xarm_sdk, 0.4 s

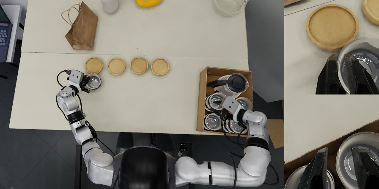R 237 -288 136, 36 62 -70, 86 -51 -1, 25. L 375 290 45, 71 -29 -64, -37 -93 1, 9. Camera 142 1 896, 18 2 -98, 3 -100 -1
right.set_servo_cartesian([237.1, -287.6, 136.4, -179.5, -45.6, 59.1])
right.set_gripper_position(265)
left.set_servo_cartesian([375.2, 289.6, 44.9, 179.1, -50.4, -21.3])
left.set_gripper_position(91)

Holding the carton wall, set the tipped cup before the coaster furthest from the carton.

right.set_servo_cartesian([236.1, -289.3, 129.9, -179.1, -45.2, 58.8])
right.set_gripper_position(202)
left.set_servo_cartesian([375.5, 289.8, 44.0, 179.1, -51.0, -21.3])
left.set_gripper_position(283)
